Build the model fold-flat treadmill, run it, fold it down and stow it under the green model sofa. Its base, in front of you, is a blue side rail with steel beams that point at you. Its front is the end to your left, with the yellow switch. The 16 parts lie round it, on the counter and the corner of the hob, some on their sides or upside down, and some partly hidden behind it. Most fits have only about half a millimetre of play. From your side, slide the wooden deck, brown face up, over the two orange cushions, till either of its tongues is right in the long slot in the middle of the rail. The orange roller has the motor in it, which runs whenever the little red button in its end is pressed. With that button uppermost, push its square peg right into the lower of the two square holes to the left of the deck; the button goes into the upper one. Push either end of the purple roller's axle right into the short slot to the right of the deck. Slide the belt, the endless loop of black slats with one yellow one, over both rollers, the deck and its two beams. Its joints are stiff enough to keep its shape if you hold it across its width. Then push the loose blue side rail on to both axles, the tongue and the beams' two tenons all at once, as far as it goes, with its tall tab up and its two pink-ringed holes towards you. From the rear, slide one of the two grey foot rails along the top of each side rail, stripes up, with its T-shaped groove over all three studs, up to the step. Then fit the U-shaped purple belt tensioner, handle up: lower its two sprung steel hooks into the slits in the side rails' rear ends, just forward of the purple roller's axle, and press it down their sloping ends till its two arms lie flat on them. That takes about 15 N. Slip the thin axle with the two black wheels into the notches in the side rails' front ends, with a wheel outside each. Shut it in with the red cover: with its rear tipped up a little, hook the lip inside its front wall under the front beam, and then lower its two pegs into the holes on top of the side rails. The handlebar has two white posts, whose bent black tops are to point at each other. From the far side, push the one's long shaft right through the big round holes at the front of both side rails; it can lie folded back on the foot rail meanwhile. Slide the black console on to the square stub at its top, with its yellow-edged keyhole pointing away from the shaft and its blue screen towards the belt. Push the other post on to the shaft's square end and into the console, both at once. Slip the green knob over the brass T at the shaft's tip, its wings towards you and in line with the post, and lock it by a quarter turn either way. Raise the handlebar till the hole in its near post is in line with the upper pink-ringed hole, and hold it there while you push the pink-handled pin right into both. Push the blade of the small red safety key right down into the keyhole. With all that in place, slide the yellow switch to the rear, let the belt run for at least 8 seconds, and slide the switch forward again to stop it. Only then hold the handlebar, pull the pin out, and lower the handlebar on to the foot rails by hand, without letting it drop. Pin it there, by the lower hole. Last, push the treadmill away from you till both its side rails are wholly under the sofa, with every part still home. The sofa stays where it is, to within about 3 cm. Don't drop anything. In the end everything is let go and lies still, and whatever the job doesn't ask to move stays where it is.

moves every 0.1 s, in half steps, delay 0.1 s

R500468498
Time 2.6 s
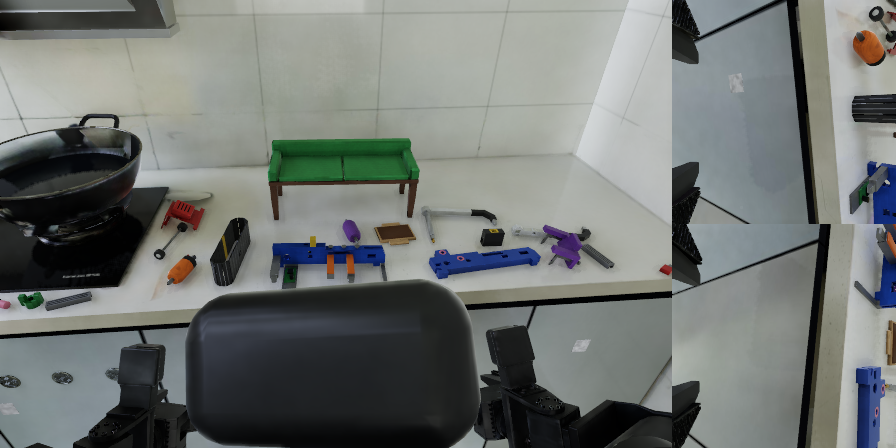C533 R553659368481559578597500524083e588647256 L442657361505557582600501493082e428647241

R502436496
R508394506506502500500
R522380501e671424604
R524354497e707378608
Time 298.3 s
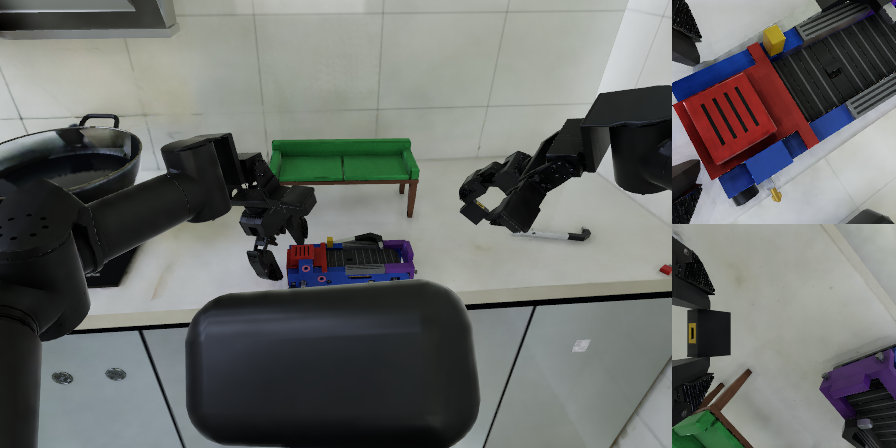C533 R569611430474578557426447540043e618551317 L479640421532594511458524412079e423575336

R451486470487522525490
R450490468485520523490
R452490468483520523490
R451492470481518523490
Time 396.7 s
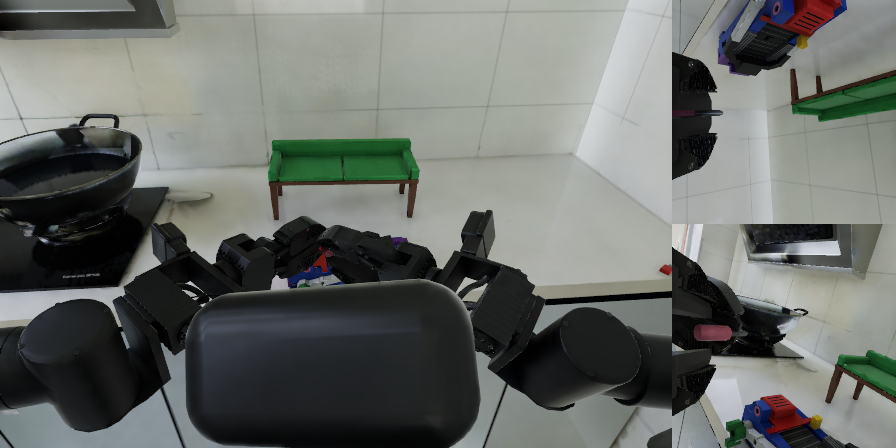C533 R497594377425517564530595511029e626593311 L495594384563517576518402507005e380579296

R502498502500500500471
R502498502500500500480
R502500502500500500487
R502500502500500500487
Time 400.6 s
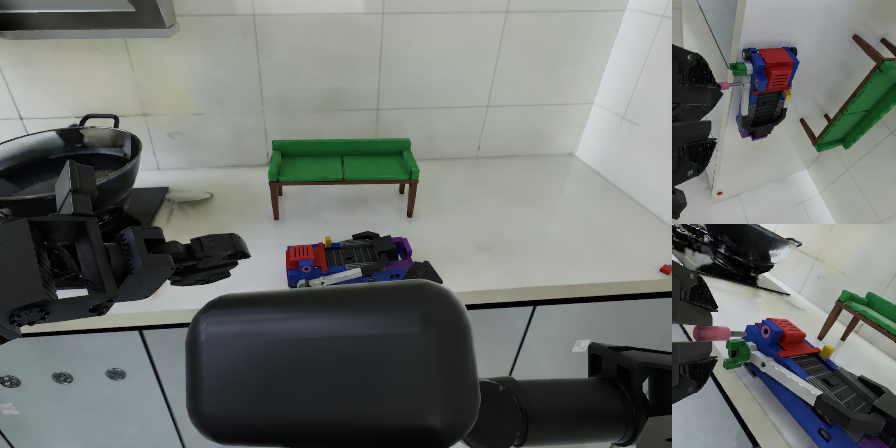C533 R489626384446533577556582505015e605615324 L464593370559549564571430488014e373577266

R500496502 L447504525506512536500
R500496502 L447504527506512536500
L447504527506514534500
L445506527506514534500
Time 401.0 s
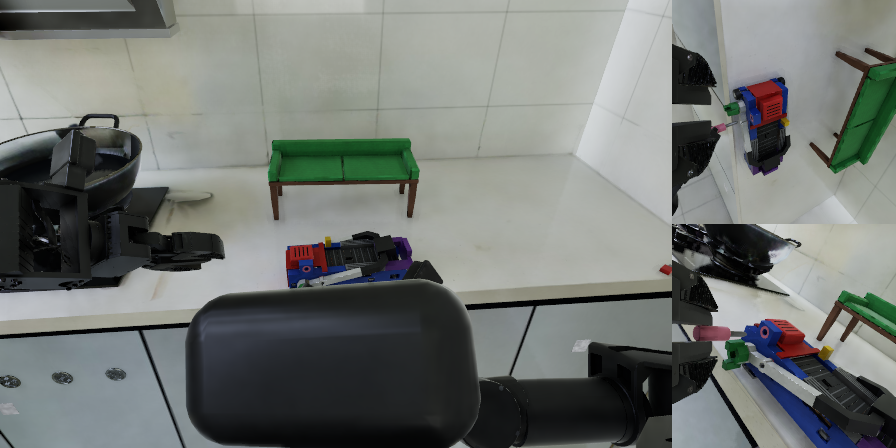C533 R489626384446532578556583505015e605615324 L453596375551561560584451478014e374574274

L445504529506514536500
L447504529506512536500
L447504529506512534500
L449506526506514534500
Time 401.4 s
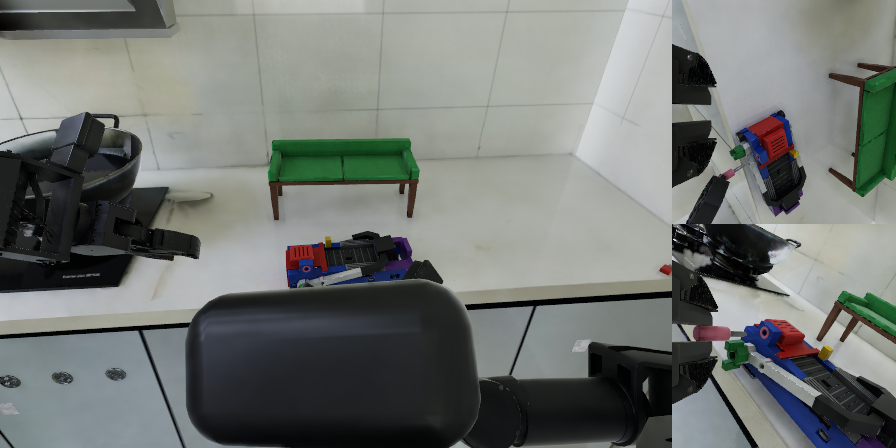C533 R489626384446532578556583505015e605615324 L442598380540571558591476468014e376571282

L455504524506512532500
L471500515505508520500
L477500511501504512500
L475502511502504510500
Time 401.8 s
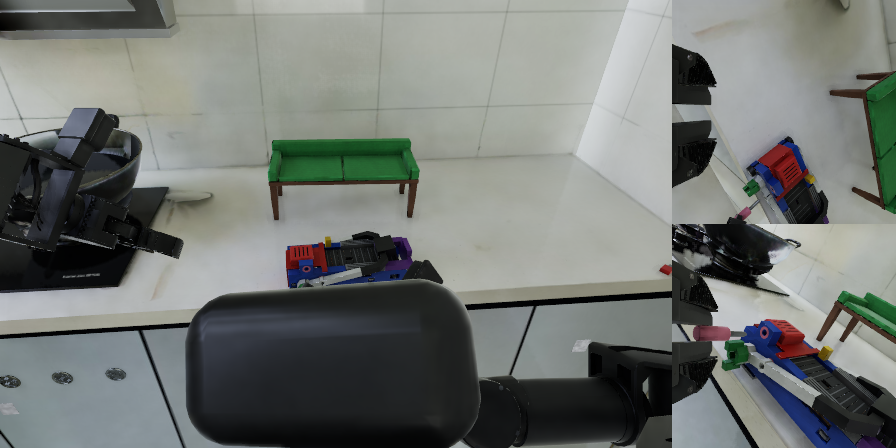C533 R489626384446532578556583505015e605615324 L434599383531575558592492461014e377569287

L477502511502504508500
L480500507502502506500
L484502505500502506500
L488502505
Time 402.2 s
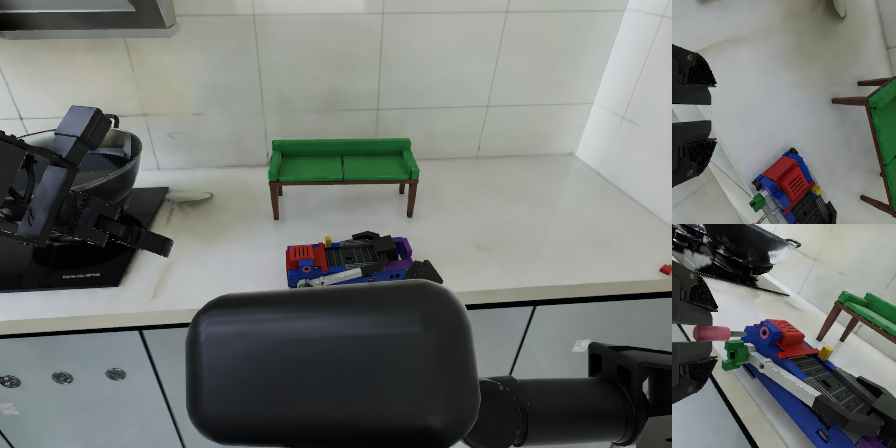C533 R489626384446532578556583505015e605615324 L430599385529576558591497459014e378568288

L490502506502502504500
L488502505
L488504503500502504500e500488496
L490504502e500486496
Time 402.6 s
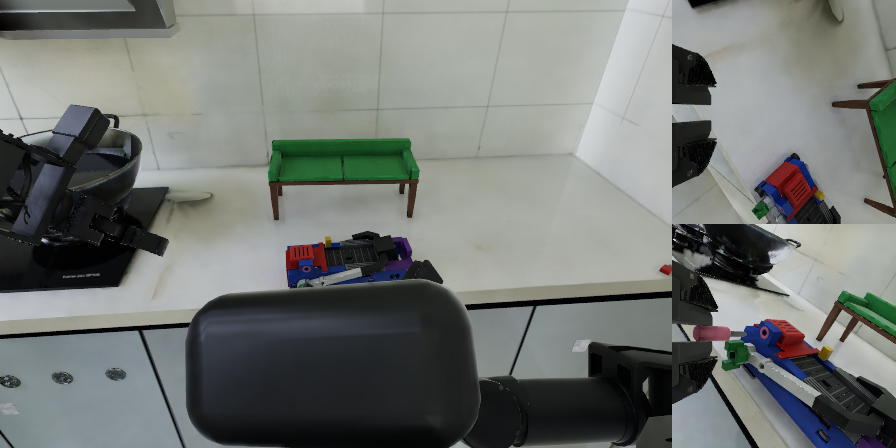C533 R489626384446532578556583505015e605615324 L428600385528577558591499458014e378568288

L494498504
L498498502
hold
hold
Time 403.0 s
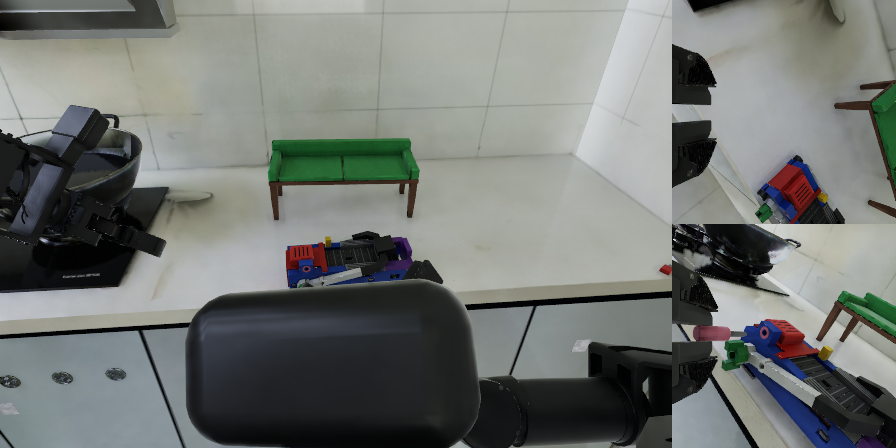C533 R489626384446532578556583505015e605615324 L428599386527577558591500458014e378565289

L526478499496490498508
L554456497492480494508
L578462500492484492512
L574486506494488494509
L574500508494490496506
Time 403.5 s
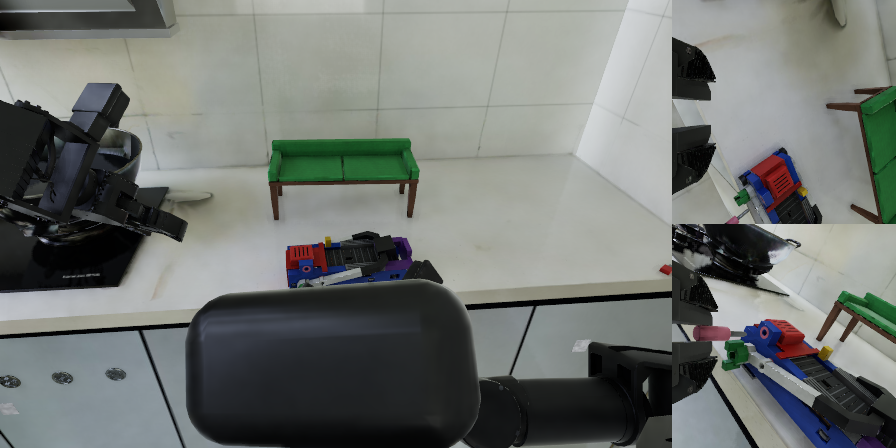C533 R489626384446532578556583505015e605615324 L439593386523578558595494470026e381562294

L550500502496494498500
L552502505496494498508
L562504509496492496507
L580508508494494496506
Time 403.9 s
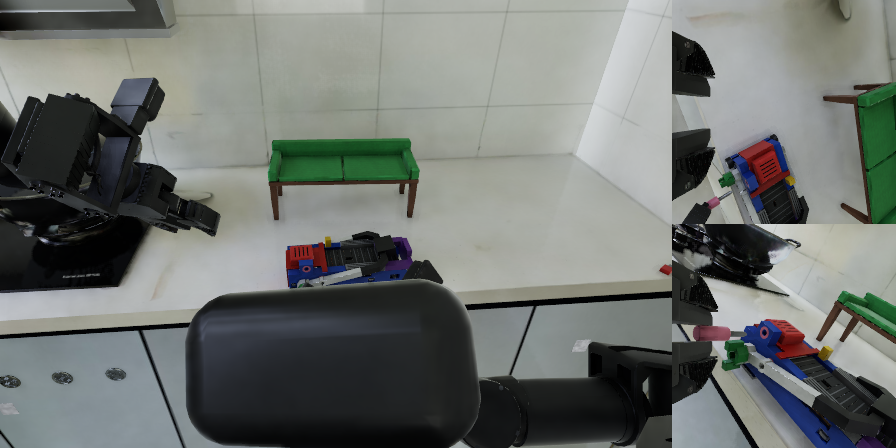C533 R489626384446532578556583505015e605615324 L451593388522579558597491476033e384559299

L550508504496496498500
L550512506496496500508
L560512511496492498507
L578516510496494498505
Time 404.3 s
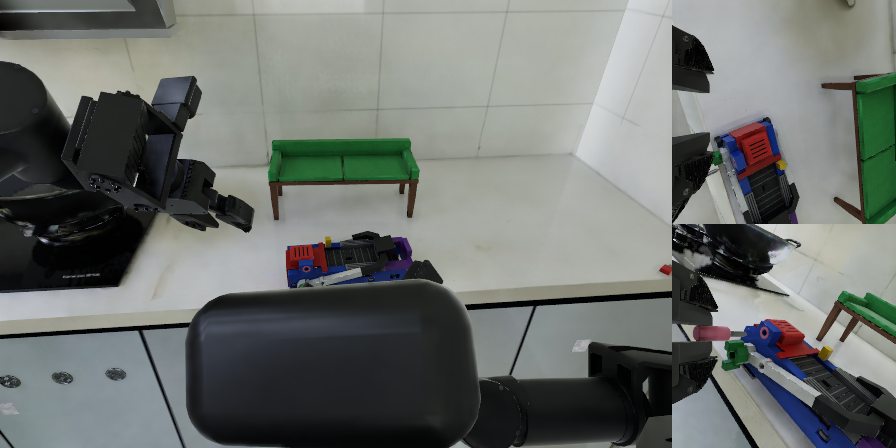C533 R489626384446532578556583505015e605615324 L463593391520579557598489481040e388557305

L550512504
L550514504496496498508
L560514511494492496508
L576520512494494498506
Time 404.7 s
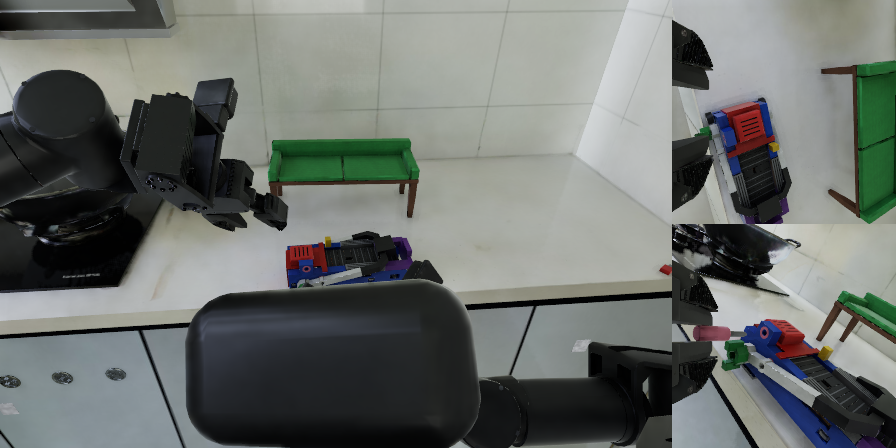C533 R489626384446532578556583505015e605615324 L474595393519580557598487486046e394555311

L550514508
L548516508496494498507
L557516515496490496507
L571522513494494498506
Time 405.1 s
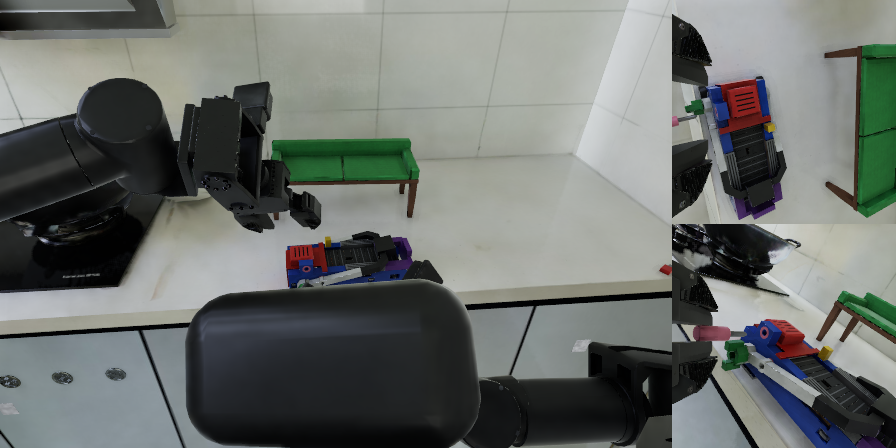C533 R489626384446532578556583505015e605615324 L486597396518581556598485491053e401554318

L546516508496496498500
L546518510496494498500
L557520517496492498500
L571526515494492498500
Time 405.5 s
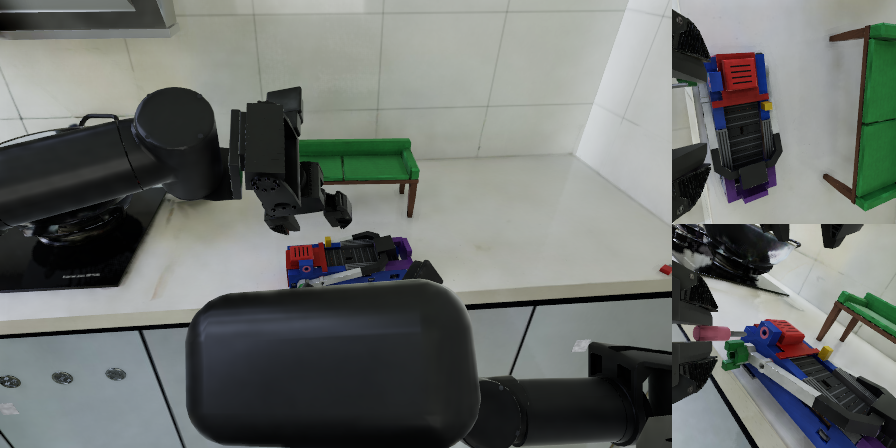C533 R489626384446532578556583505015e605615324 L497600399517582555598483496055e410554325

L544518510496494498500
L546522510496494498500e539518526
L555524519496490496500e550522532
L569530519494492496500
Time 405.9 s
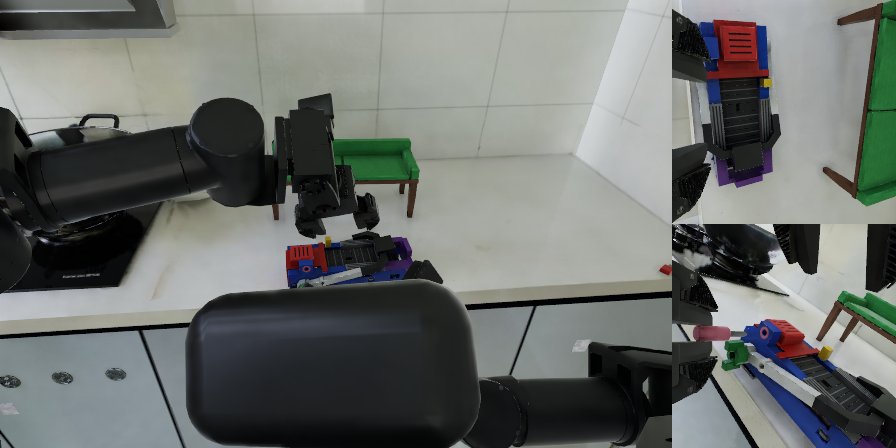C533 R489626384446532578556583505015e605615324 L507604402515583554598481502055e419556331

L543520512496494498500
L537522514496492498500
L537526518496490496500
L539528516496492498500
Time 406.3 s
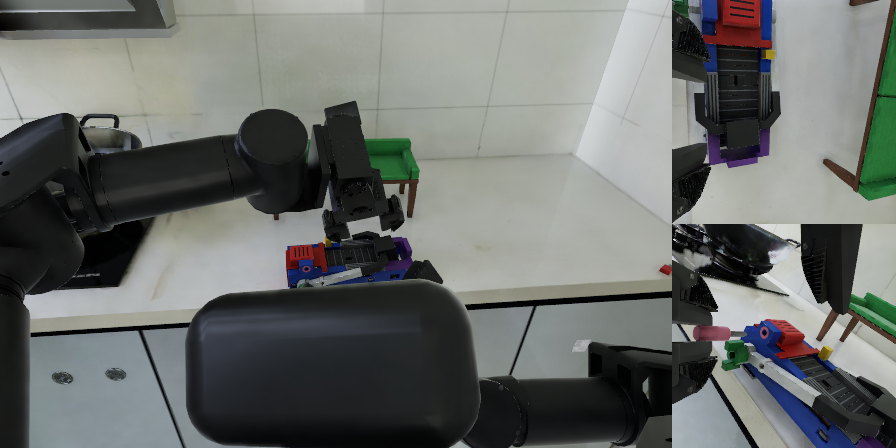C533 R489626384446532578556583505015e605615324 L516608405514584553597478508055e428558335

L529524513496494498500
L523518511e527522511
L516518509e520524509
L514516507498498498500
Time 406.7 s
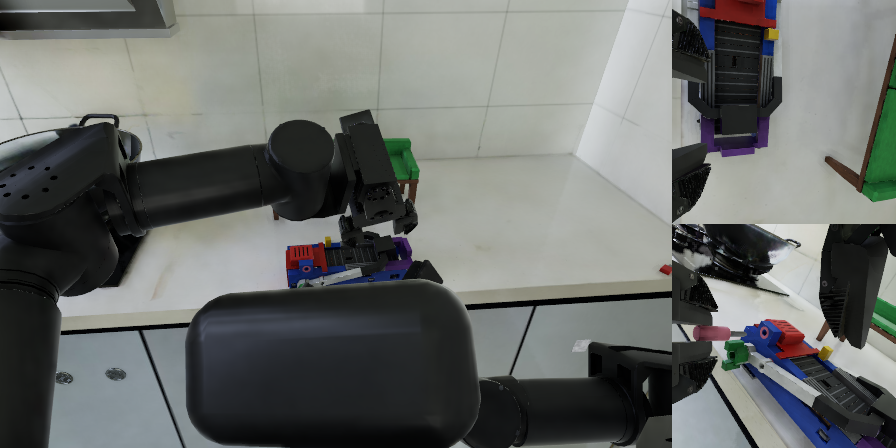C533 R489625384446532578556583505015e605615324 L521612408514584552597478511055e434561337

L512514507
L510512508
L508514506
L508516506
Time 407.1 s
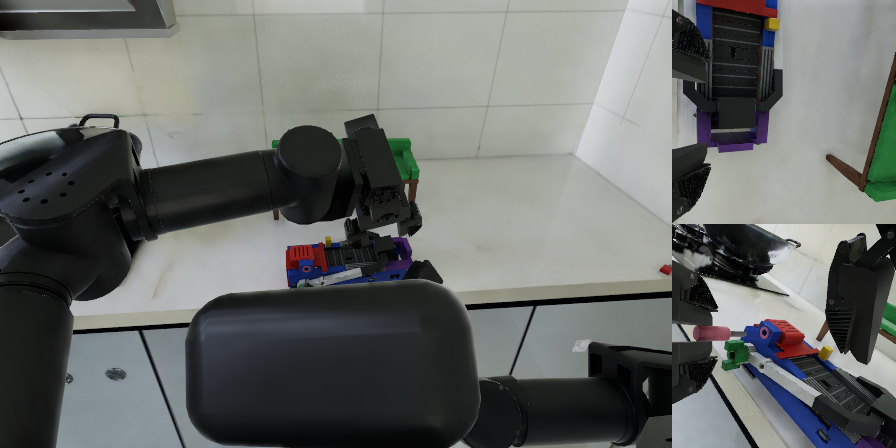C533 R489625384446532578556583505015e605615324 L523614409514584552597477512055e437563338

L506514504
L504508502
L502504500
hold
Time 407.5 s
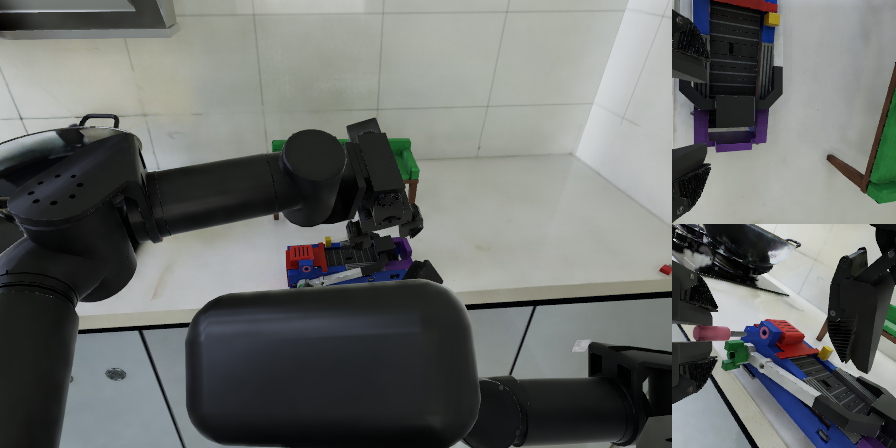C533 R489625384446532578556583505015e605615324 L524615410514584552597477512055e438564338

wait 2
L501520512
L501532520
L499534518
L501526514
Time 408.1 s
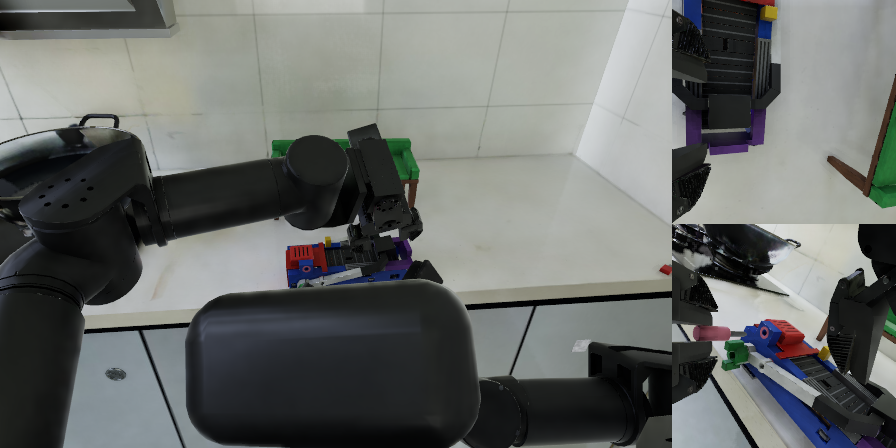C533 R489625384446532578556583505015e605615324 L524620413514584552597477512055e439565339

L503522512500500502500
L502520510
L502516508
L502512508e504518502
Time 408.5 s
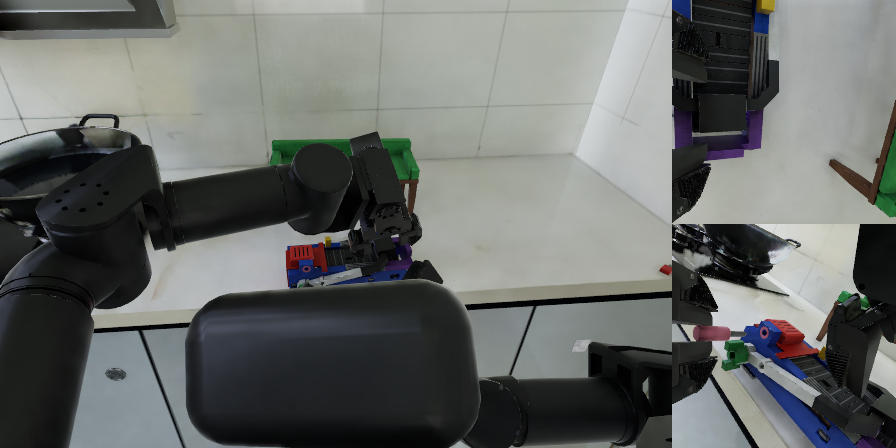C533 R489625384446532578556583505015e605615324 L524623415513584552597478512055e441567339

L502512508e504518502
L504514506
L504512506
L502508504
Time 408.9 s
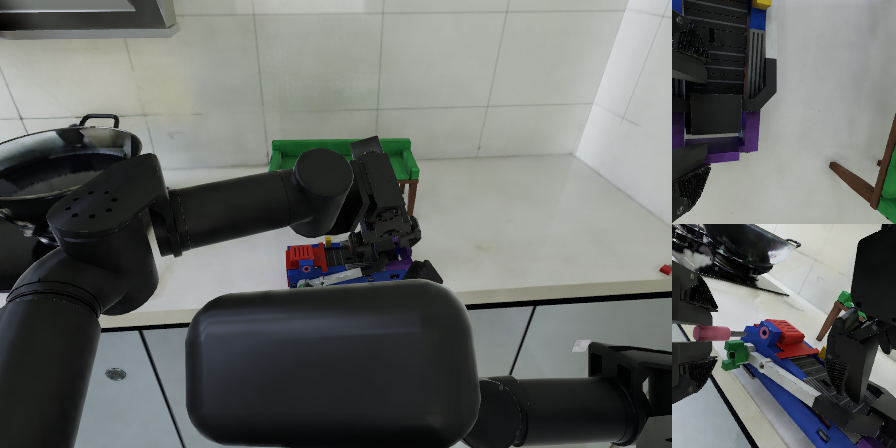C533 R489625384446532578556583505015e605615324 L525625416513584552597478512055e442570340

L500504502500500500460
L500500500500500500460
L500500500500500500460
L500502500500498500465
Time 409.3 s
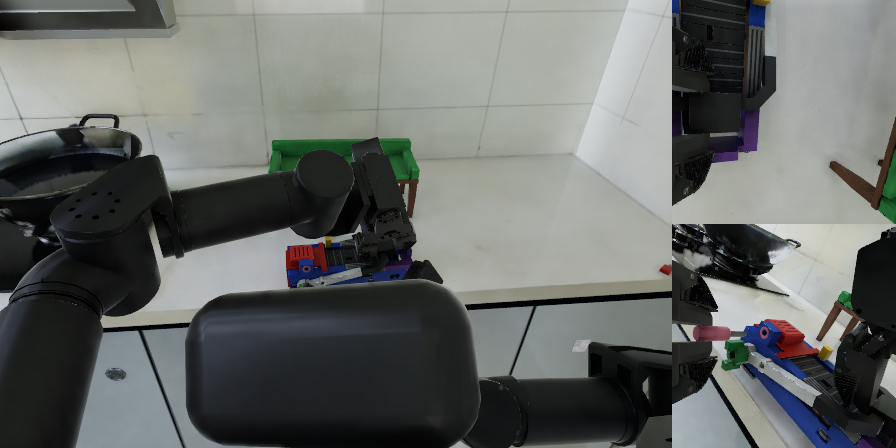C533 R489625384446532578556583505015e605615324 L525626417513584552597477512036e443570340

L500502500500498500465
L500502498500500500465
hold
hold
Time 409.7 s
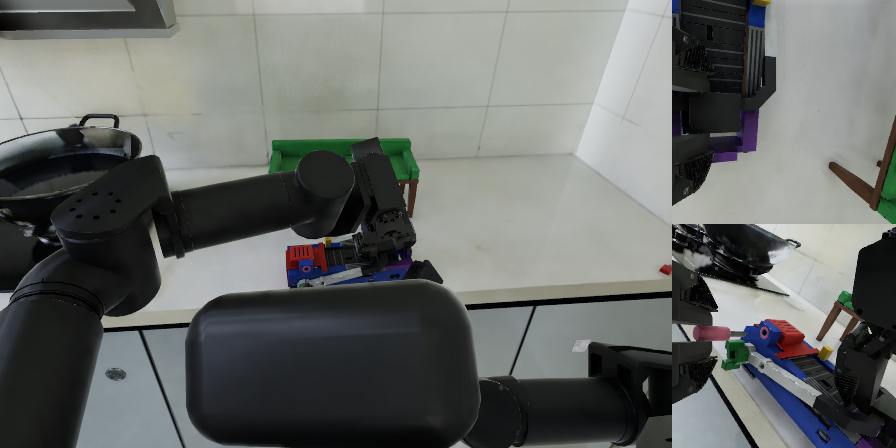C533 R489625384446532578556583505015e605615324 L525626417513584552597477512036e441570340

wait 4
L494478500503500484490
L488456499504500468490
L478442501506500462490
L476442499506498462490
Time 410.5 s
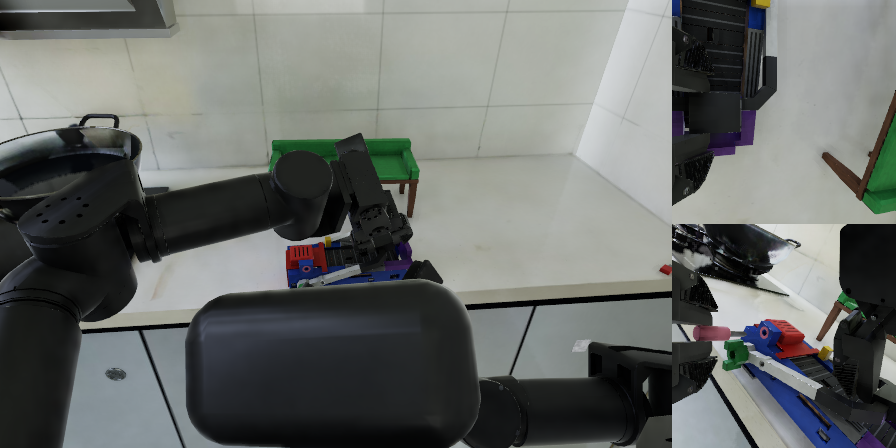C533 R489625384446532578556583505015e605615324 L523619416528579554591461511036e431572338

L474446497504498462490
L470448497504500462490
L466450496504500462490
L462452496504500462490
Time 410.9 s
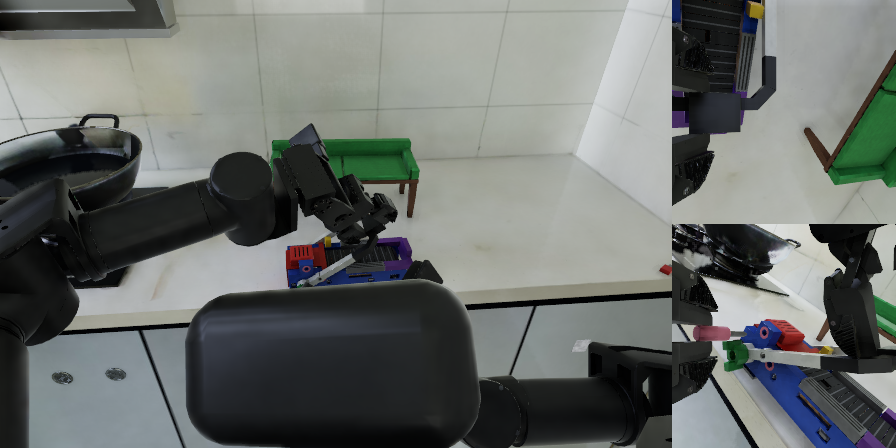C533 R489625384446532578556583505015e605615324 L518609416548567557577437509036e416577332

L460456496504498462490
L458458496504498462490
L454462494504500462490
L450464496504500462490e446546451
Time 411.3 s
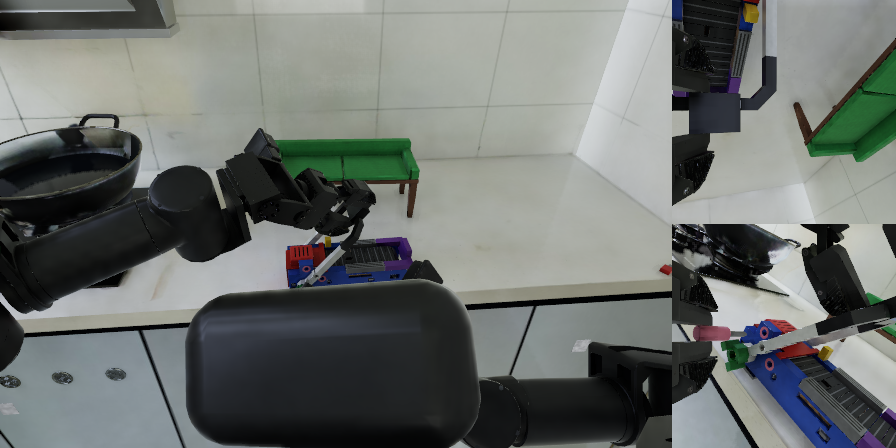C533 R489625384446532578556583505015e605615324 L510601415564550558557418507036e403583324

L450468496504498462490e452548452
L454476496504498466490
L468484496503500478490
L472488497503500482490
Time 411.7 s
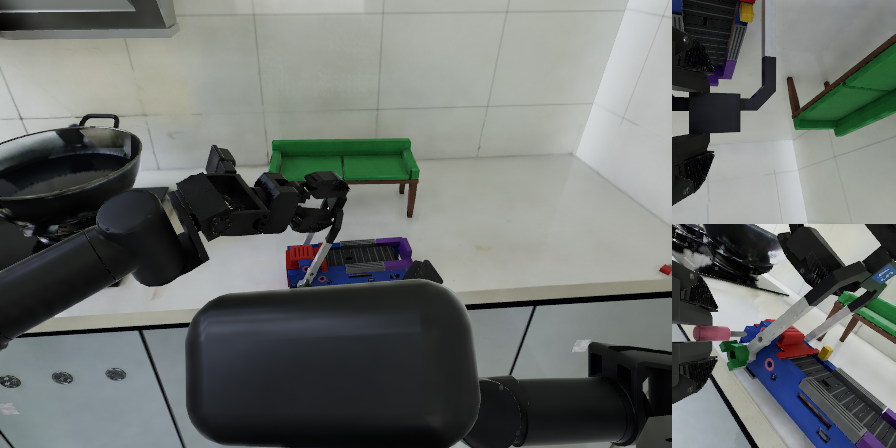C533 R489625384446532578556583505015e605615324 L501596414573533560538408505036e394590316

L476490495501500482490
L474492499501500484490
L480494497501500486490e491524484
L482494501500498490490e495524488
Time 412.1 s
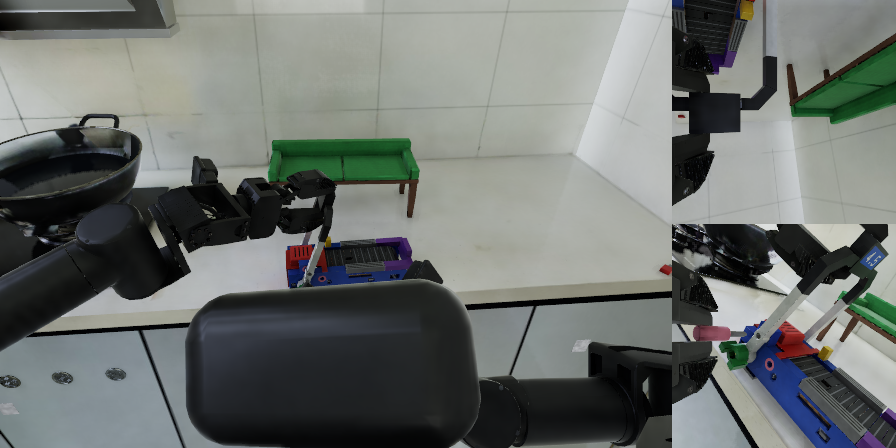C533 R489625384446532578556583505015e605615324 L498594413576524560528404503036e391592312

L484496501500498490490
L486496499502500490490
L484496499500500490490
L484496499500500492490
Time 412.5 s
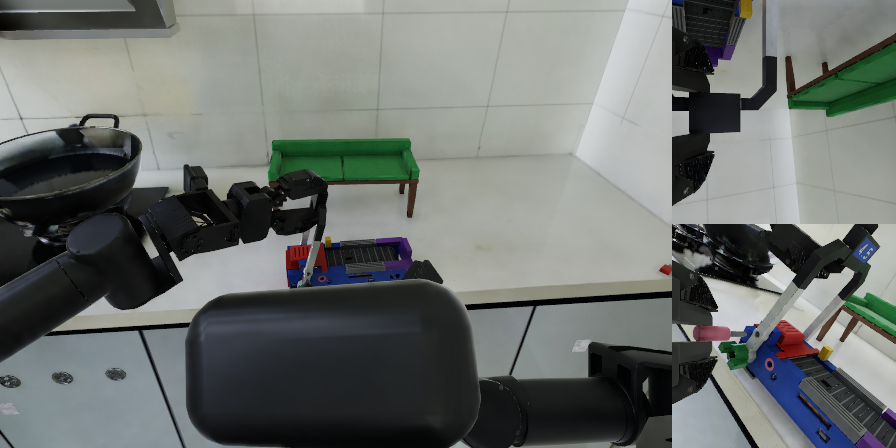C533 R489625384446532578556583505015e605615324 L495593413578517560520402502036e390595310

L490498502
L494498504e502510498
L498498504
hold
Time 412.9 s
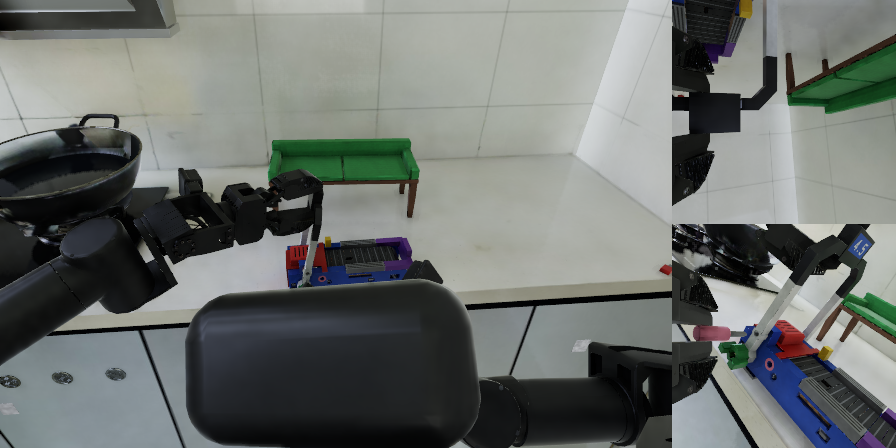C533 R489625384446532578556583505015e605615324 L493593413578516560518402502036e390596309

hold
hold
hold
hold
hold
